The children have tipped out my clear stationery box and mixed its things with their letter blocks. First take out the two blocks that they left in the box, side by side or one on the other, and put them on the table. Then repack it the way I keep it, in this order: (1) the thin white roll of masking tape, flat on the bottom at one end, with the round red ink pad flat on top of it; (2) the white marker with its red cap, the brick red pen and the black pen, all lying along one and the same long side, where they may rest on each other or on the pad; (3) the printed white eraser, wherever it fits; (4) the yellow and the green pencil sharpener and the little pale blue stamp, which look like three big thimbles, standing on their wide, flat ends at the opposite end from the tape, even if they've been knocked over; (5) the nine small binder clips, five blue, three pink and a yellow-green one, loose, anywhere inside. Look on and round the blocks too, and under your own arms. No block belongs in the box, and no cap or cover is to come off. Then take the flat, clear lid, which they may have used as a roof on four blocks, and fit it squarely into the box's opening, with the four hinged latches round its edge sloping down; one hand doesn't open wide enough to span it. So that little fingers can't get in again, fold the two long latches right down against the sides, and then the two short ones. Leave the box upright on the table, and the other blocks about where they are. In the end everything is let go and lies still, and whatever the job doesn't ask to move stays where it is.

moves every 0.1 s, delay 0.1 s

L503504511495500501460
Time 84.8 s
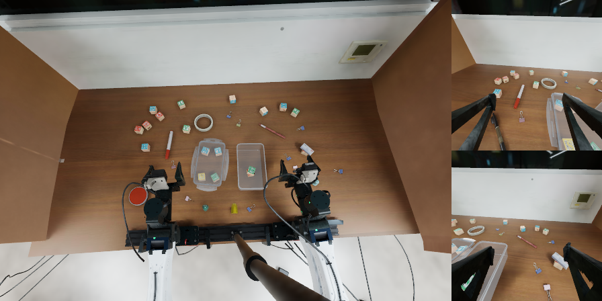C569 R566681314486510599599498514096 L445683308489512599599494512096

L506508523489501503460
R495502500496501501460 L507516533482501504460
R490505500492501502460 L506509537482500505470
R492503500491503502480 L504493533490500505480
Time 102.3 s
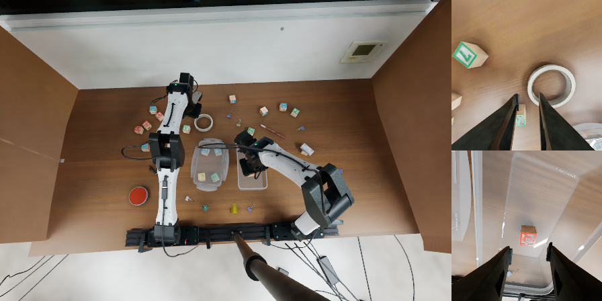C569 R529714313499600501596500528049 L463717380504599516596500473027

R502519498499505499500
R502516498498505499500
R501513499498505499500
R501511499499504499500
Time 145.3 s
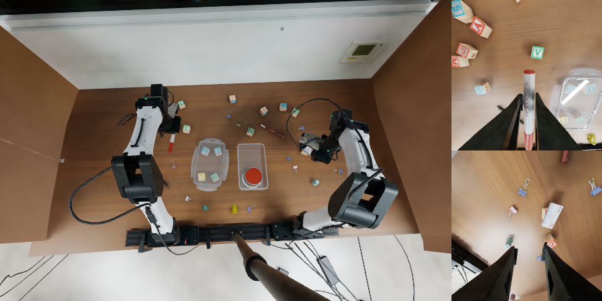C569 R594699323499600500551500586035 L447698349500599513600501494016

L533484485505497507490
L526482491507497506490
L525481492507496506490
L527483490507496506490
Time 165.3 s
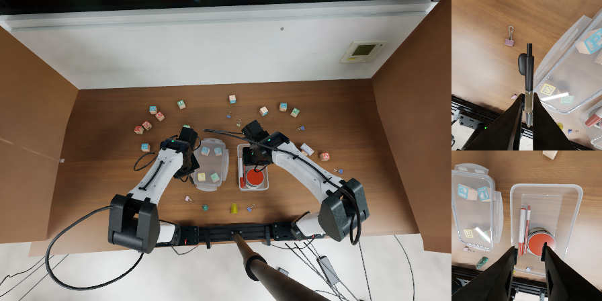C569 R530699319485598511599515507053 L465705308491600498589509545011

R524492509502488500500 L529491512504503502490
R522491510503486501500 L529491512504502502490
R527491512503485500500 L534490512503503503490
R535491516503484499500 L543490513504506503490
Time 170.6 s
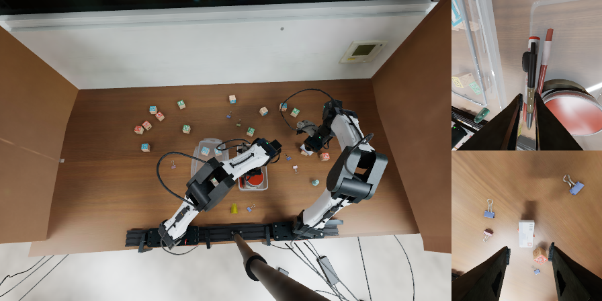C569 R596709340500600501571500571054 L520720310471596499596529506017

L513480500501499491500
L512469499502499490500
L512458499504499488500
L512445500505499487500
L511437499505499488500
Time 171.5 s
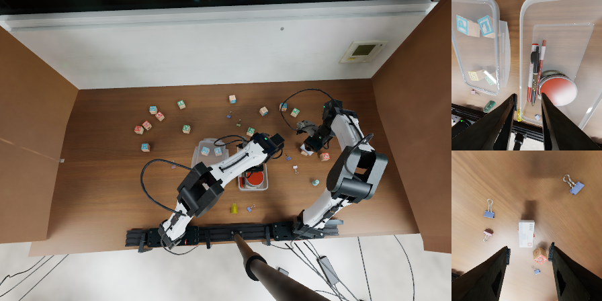C569 R596709340500600501571500571054 L519705310478598504597521508041

L485478475503500493500
L483484475504500494500
L480490472505501493500
L472490466505500494500
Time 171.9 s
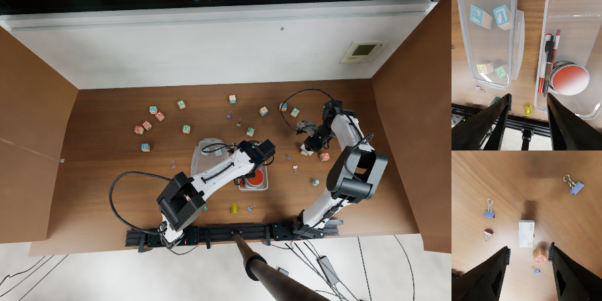C569 R596709340500600501571500571054 L511702303483598508598517508050

L471486467507500493500
L471487469507500493500
L470491469507500493500
L481492479505499495500
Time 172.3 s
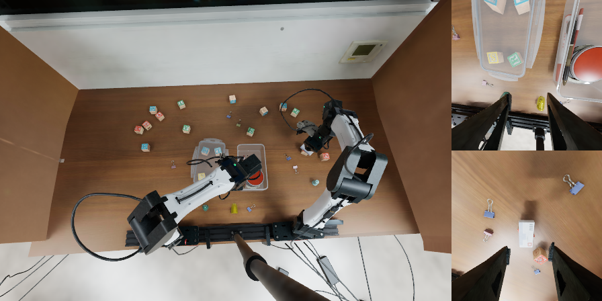C569 R596709340500600501571500571054 L499701292488598514599511507050

L481493478505499495500
L477495476505499495500
L470495470506499494500
L482493480505499494500
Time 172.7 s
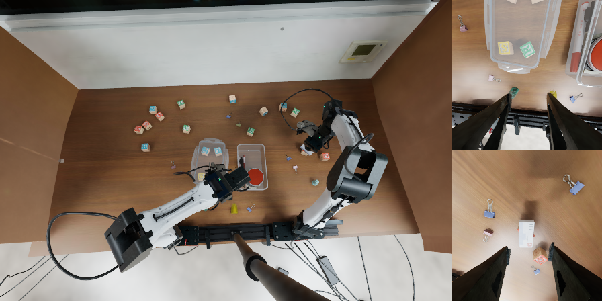C569 R596709340500600501571500571054 L491700284491598519599508507050

L482499480505499494500
L477506476505499496500
L473507473505500495500
L482503482504499495500
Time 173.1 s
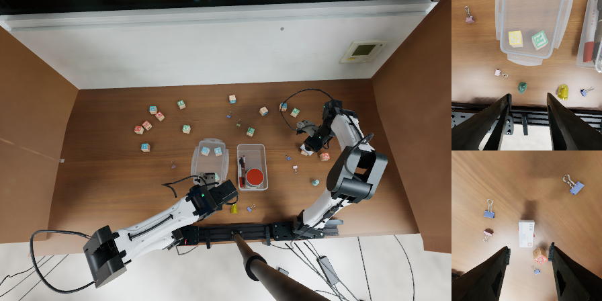C569 R596709340500600501571500571054 L484701278494597523600505507050

R499509500 L490509489502498497500
R499515500 L495516493
R498520499 L497518494
R498518498 L498515495
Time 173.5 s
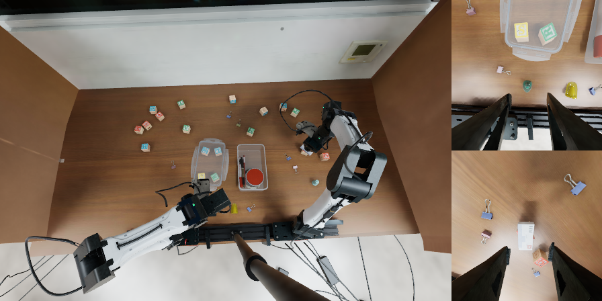C569 R596713340500600501571500571054 L481706275496596526600503508050

R498514499 L498512495501500498500
R499511500 L499511495
R499511500 L499509495
R499511500 L500507496
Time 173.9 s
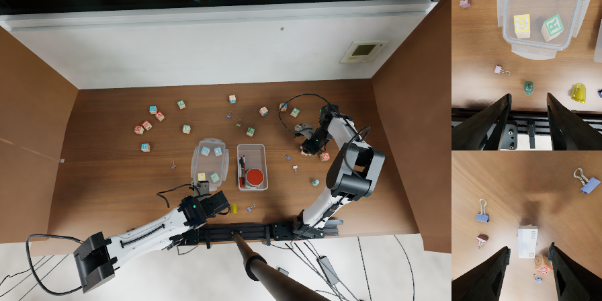C569 R596716339500600500571500571054 L480710275495596526600503507050

R498510500 L500507496
R498510500 L500507496
R499507500 L500505496
R499504500 L500502497
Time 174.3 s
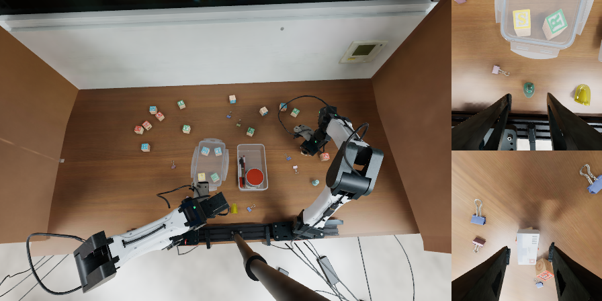C569 R596719339500600500571500571054 L480712274496596527600502507050

R499502500 L501501497
L501500497
L501500497
L501500497
L501500497
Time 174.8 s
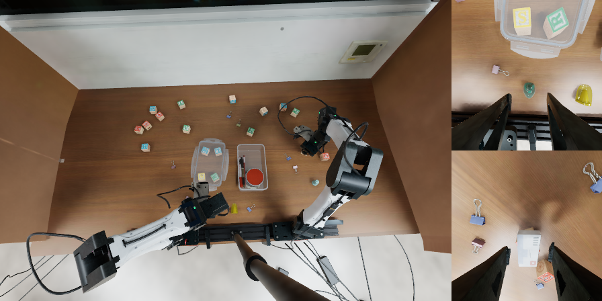C569 R596719339500600500571500571054 L480713274496596527600502507050

L501499498
hold
hold
hold
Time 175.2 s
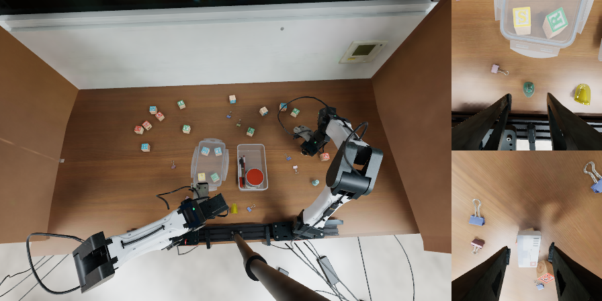C569 R596720339500600500571500570054 L480712274497596527600501508050

hold
R500500501500500500464
R500500501500500500464
R500485503501500499482
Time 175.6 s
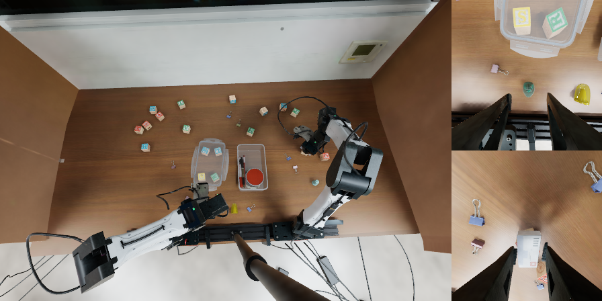C569 R596720339500600500571500570032 L480712274497596527600501508050

R501470505502500499492
R502465509503500499493
R501453514506499498493
R499444513508499498490
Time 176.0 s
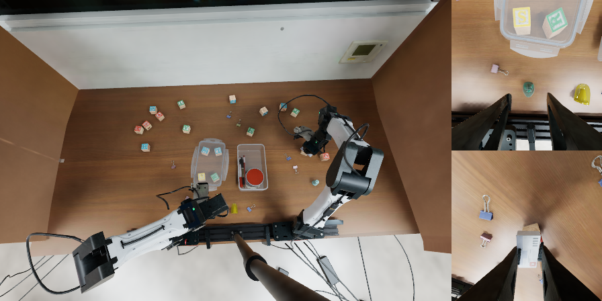C569 R595716338499600495571504570026 L480712274497596527600501508050

R496439510508498498490
R486450503508496498490
R476464494506493498490
R468475484503492499490
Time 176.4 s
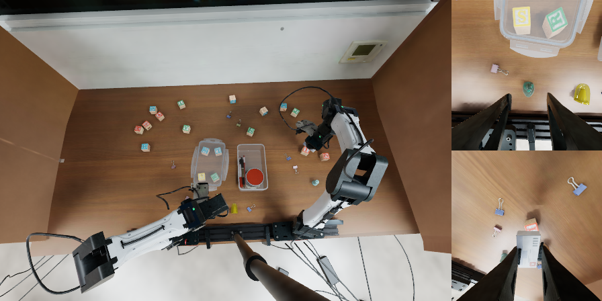C569 R592704338499600498569501572026 L480712274497596527600501508050

R476484483501494500490
R476489483501494499490
R472491483502493499490
R465491481503491499490
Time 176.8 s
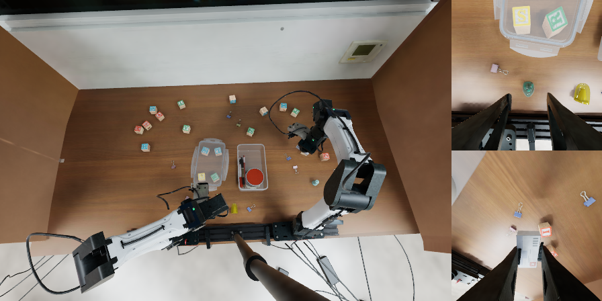C569 R583701332499600497563503578026 L480713274497596527600501508050

R464490481504491500490
R465491481504492500504
R465492480503492500500
R464492480503492500500
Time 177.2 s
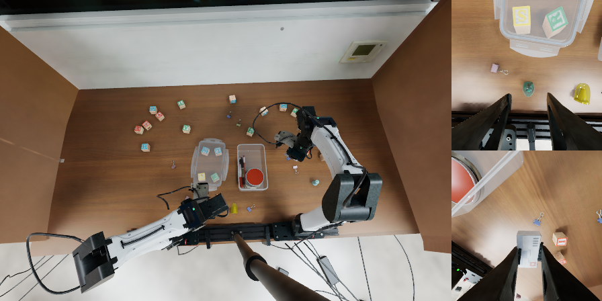C569 R570701324500600497553503585026 L480713274497596527600501508050

R464492480503492500500
R464492480504492500500
R477493488503496500500
R477493488503496500490
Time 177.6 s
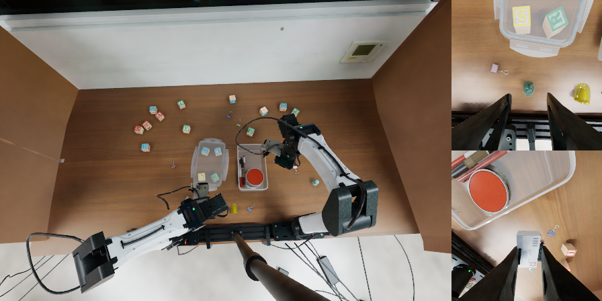C569 R557700317500600497543502590026 L480713274497596527600501508050

R474494485503495500490
R466494480503492501504
R477493487503496501500
R477494488503496501500
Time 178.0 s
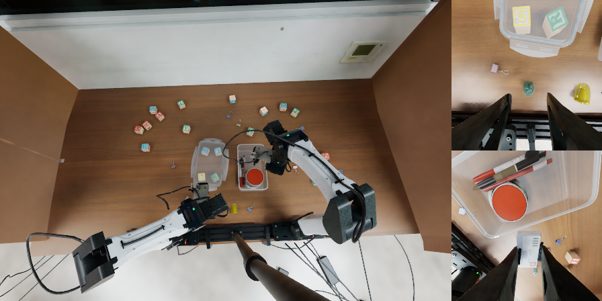C569 R547700311500600498534502594026 L480713274497596527600501508050

R473495485503495501500
R465495480503492501500
R477494487503496501490
R483507492503498501490
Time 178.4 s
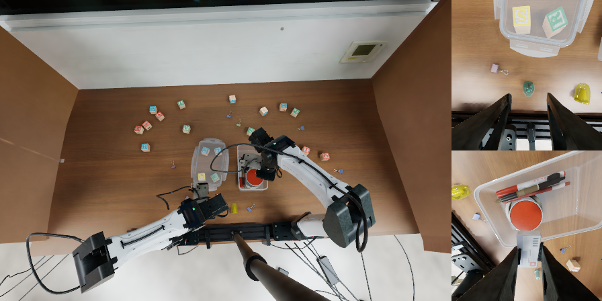C569 R537700305501600498525502597026 L480713274497596527600501508050

R486519494502499501504
R486526490501497500500
R492519492
R498518495499500499490 L501509500
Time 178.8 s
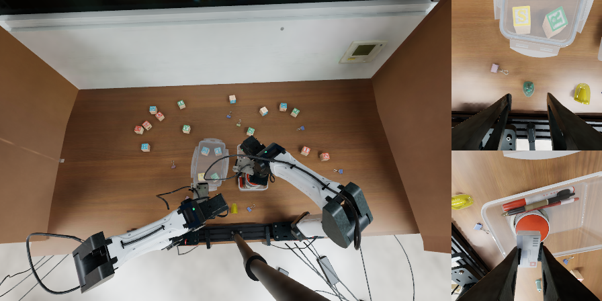C569 R532707303499600500522501597026 L480713274497596527600501508050

R500517500 L501515500
R501519499500500499504 L499520498
R502517498 L496520497
R502513499 L497517498
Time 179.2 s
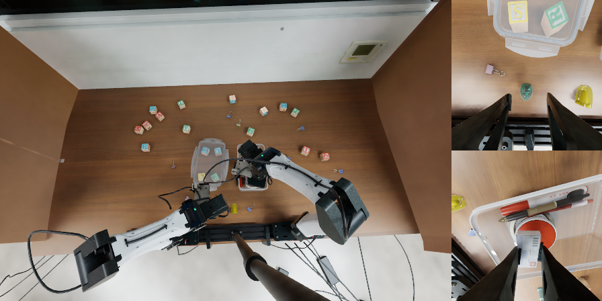C569 R532713303499600500523500597026 L481717274498596528600500507050

R501510500 L498515498
R501509500500500499490 L498513498
R501509500 L497513498
R501509500500500499504 L497512498
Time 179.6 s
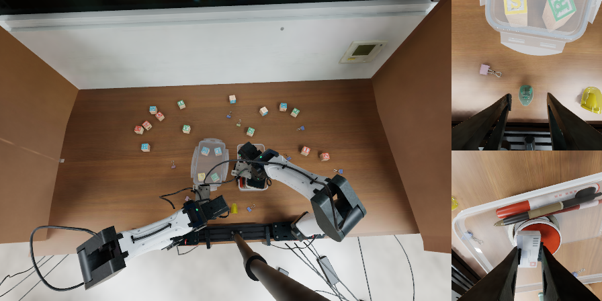C569 R532717303499600500523500597026 L481720274498596528600500507050

R501509500 L497512498
R501506499 L497509498
R501503499 L497507498
R501500500500500500490 L497505499
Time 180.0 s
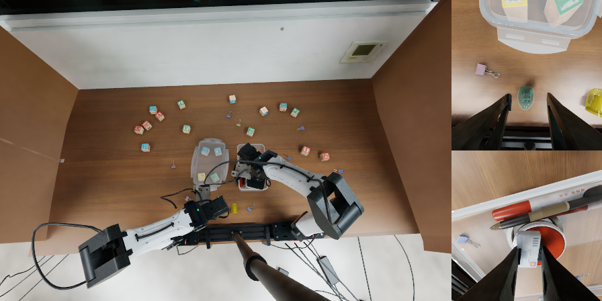C569 R532719303499600500523501597026 L481722273498596527600500507050

L498505499
R501500501500500500504 L498505499
L497505499
L497503499
